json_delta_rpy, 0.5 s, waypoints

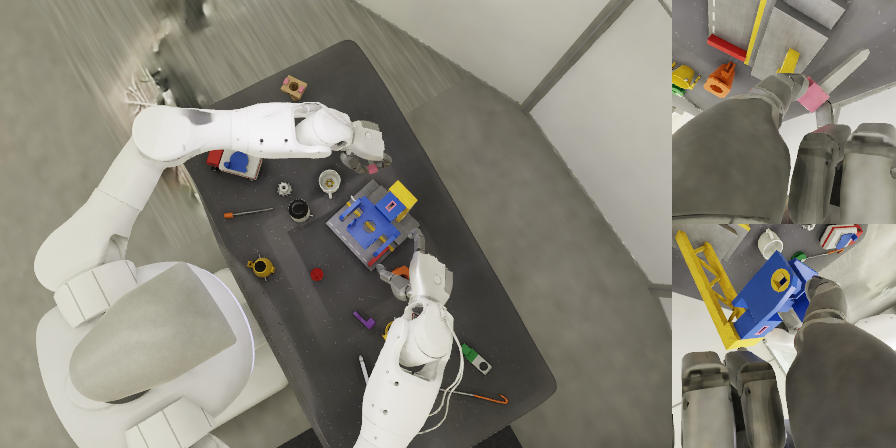R 543 -73 314, -11 47 -88, -97 -24 -1, 83, tips -59 -50 198, -58 -146 197, -23 -77 97, -4 -81 91, 15 -88 82. L 623 155 171, 1 -18 -98, 99 -14 4, 19, tips -41 84 195, -41 112 195, -21 75 100, -1 76 94, 18 83 84. Camera 385 -87 1322, 8 14 -99, 87 -50 0

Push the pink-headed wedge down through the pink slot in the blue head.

{"right": {"position": {"x": 0.1, "y": 0.1, "z": 0.1}, "grip": 0.89, "index": {"index_x": 0.1, "index_y": 0.2, "index_z": 0.0}}, "left": {"position": {"x": -22.1, "y": -37.3, "z": 144.8}, "rotation": {"roll": -29.0, "pitch": 1.6, "yaw": 12.7}, "grip": 0.00}}
